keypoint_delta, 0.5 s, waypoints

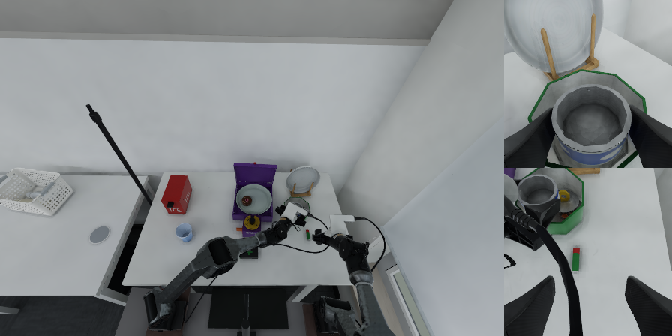R 311 781 341, 1 81 58, 100 0 -1, 65. L 225 854 493, 51 43 75, 84 -4 -54, 66. Camera 934, 1 75 66, 100 -2 0

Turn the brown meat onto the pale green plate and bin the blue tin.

R500501501496501500505502499 L499489502487494516503488501
